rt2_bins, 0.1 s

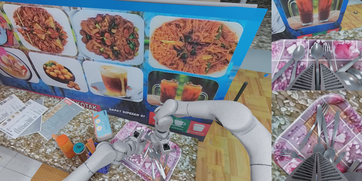R 483 -70 57, 0 0 -100, -19 98 0, 0. L 557 15 31, 54 -39 -74, -58 -81 0, 11. Camera 20 46 1029, 71 1 -70, -1 -100 -3

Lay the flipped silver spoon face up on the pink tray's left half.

0 128 128 128 128 128 128 255 128 128 128 129 128 128 209
